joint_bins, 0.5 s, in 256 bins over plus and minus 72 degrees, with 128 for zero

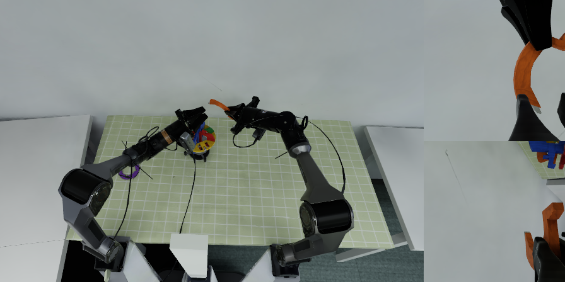R joints 12 89 -80 57 43 97, 411 -90 319, 57 69 -44, -82 53 -23, 8. L joints -23 100 -59 38 -59 55, 402 2 314, 56 -80 21, 6 -22 -97, 30. Camera -128 -32 944, 55 0 -83, 3 -100 2

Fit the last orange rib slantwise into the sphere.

138 119 138 98 124 102 0 141 111 152 150 136 61 75
